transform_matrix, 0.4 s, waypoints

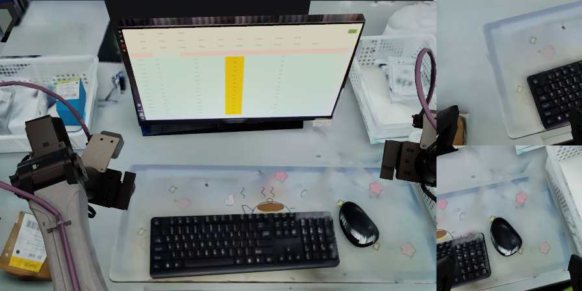R 248 -297 297, 51 -14 -85, -24 -97 1, 88. L 261 283 242, 48 -14 -86, -28 -96 0, 89. Camera -119 77 883, 59 -2 -81, -3 -100 0
right matrix: 0.827 -0.245 0.507 0.248 -0.202 -0.970 -0.138 -0.297 0.525 0.012 -0.851 0.297; gripper: 0.088
left matrix: 0.829 -0.283 0.482 0.261 -0.244 -0.959 -0.143 0.283 0.503 0.001 -0.864 0.242; gripper: 0.089

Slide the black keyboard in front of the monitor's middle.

right matrix: 0.814 -0.235 0.531 0.259 -0.201 -0.972 -0.122 -0.296 0.545 -0.007 -0.838 0.298; gripper: 0.090
left matrix: 0.808 -0.283 0.517 0.267 -0.254 -0.959 -0.129 0.285 0.532 -0.027 -0.846 0.248; gripper: 0.090
